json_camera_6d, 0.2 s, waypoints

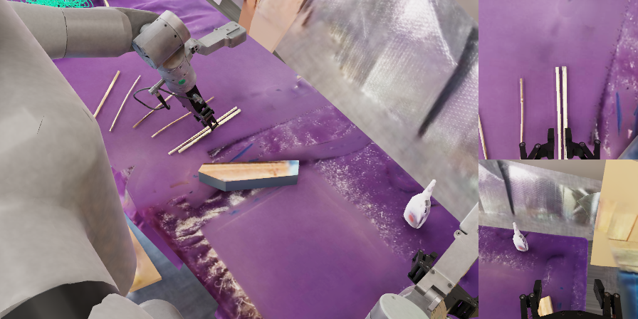R 288 160 797, 57 -10 82, 70 57 -42, 70. L -75 -84 1199, 21 43 88, 69 57 -45, 14. Camera 940, 0 -61 -79
{"right": {"position": [0.288, 0.160, 0.797], "rotation": [0.429, -0.814, -0.392, 0.703, 0.573, -0.420], "gripper": 0.070}, "left": {"position": [-0.075, -0.084, 1.199], "rotation": [0.695, -0.697, 0.175, 0.686, 0.571, -0.451], "gripper": 0.014}}

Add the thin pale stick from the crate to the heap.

{"right": {"position": [0.288, 0.160, 0.797], "rotation": [0.429, -0.814, -0.392, 0.703, 0.573, -0.420], "gripper": 0.070}, "left": {"position": [-0.099, -0.098, 1.200], "rotation": [0.706, -0.675, 0.214, 0.686, 0.577, -0.444], "gripper": 0.024}}
